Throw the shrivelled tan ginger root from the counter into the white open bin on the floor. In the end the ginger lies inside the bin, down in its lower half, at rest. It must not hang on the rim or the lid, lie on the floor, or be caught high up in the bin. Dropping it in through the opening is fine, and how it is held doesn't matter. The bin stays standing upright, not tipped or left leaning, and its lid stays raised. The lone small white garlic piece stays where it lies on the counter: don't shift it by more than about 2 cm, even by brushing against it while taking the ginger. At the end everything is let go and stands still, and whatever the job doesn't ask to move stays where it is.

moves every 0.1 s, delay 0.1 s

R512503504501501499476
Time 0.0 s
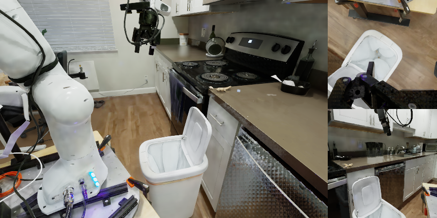C529 R477534431482596479425500566088e423462347

R525506508502503498476
R538509512503504497479
R548511514502505496490
R553511516502505495500
R543508513501504496500
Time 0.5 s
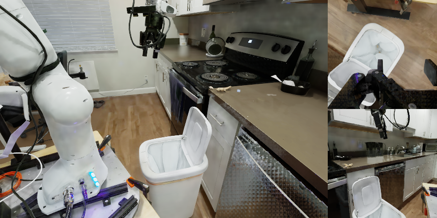C529 R487538434484597483428500569064e426462350

R543508514501503496500
R545507514502504495500
R549508515502504495500
R541506512502504496500
R542508512501504496500
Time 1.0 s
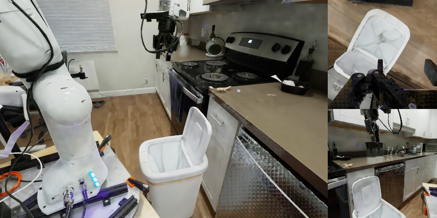C529 R501541439487598487431500573064e433462356

R545509514502504495500
R550510515502505495500
R542508512501504496500
R543508512501505496500
R545509514501505495500
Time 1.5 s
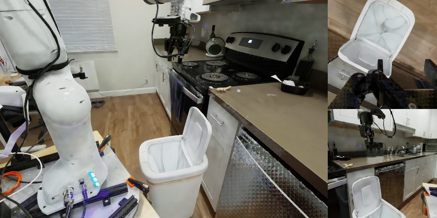C529 R515545443490599491435500576064e440464361

R550510516502505494500
R541509512501505495500
R542510513501505496500
R545510513501505495500
R550511515502506495500
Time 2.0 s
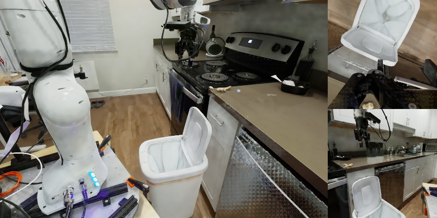C529 R528549448494600495438501579064e448466367

R542510512501505496500
R543511512501505496500
R545512514501505495500
R550513515502506494500
R542511512501505495500
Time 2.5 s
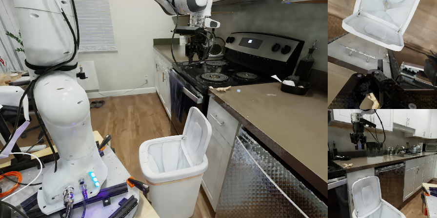C529 R542553453499600499443500582064e456470372

R543512512501505496500
R545513513501505495500
R550514515502506495500
R542512512501505496500
R543514512501505496500
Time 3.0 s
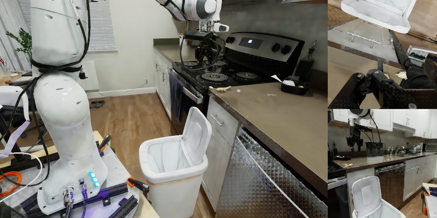C529 R556558457503600502447500585064e463475377

R545514514502506495500
R550516515502506494500
R542513512501505495500
R543515512501505496500
R543516513501504496500
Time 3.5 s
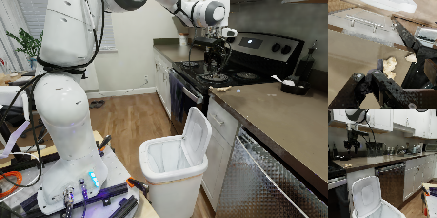C529 R568563461507600504451500587064e471482382

R544516513501504496500
R542515512501504497500
R532511509500503497500
R528509508500503498500
R524508506
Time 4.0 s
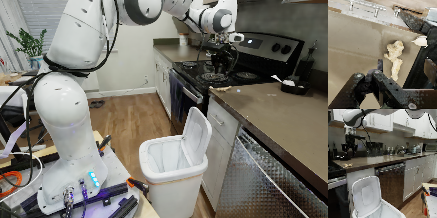C529 R580568465510599506453499589064e478490387

R521507505
R519507503
R516507501
R514506500
R513505500
